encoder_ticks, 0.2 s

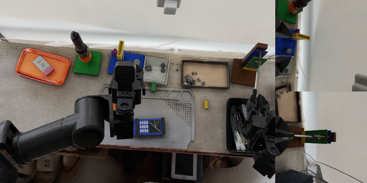R joints -8 -76 63 -119 -66 -22 -46, 409 -340 159, 88 -8 -47, -10 -100 -1, 13. L joints -38 42 -61 -127 89 22 82, 466 86 256, 78 0 -62, 0 -100 0, 39. Camera 155 48 1155, 26 1 -97, 4 -100 0
1954,1185,2770,699,1296,1803,1519,13,1615,2526,1352,602,3057,2299,2980,39

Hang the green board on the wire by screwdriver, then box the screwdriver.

1988,1163,2792,666,1327,1770,1490,0,1615,2526,1352,602,3057,2299,2980,40
